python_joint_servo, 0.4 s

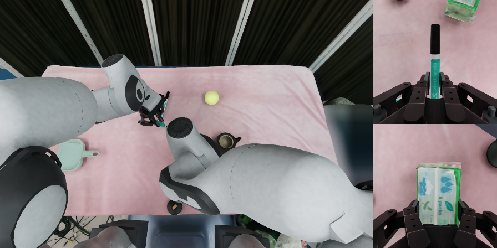R joints -3 6 39 -152 -8 148 141, 307 -20 73, -12 -9 -99, -60 80 0, 53. L joints 0 15 -9 -131 -25 135 88, 478 113 108, -18 -31 -93, -84 54 -2, 15. Camera 163 -14 881, 37 1 -93, 5 -100 1
right.servo_j([-0.053, 0.111, 0.674, -2.651, -0.135, 2.579, 2.458])
right.gripper.move(0.053)
left.servo_j([-0.004, 0.259, -0.161, -2.287, -0.432, 2.361, 1.527])
left.gripper.move(0.015)

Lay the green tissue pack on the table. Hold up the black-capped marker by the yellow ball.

right.servo_j([-0.035, 0.163, 0.657, -2.630, -0.207, 2.589, 2.496])
right.gripper.move(0.013)
left.servo_j([0.029, 0.198, -0.157, -2.331, -0.513, 2.302, 1.522])
left.gripper.move(0.000)
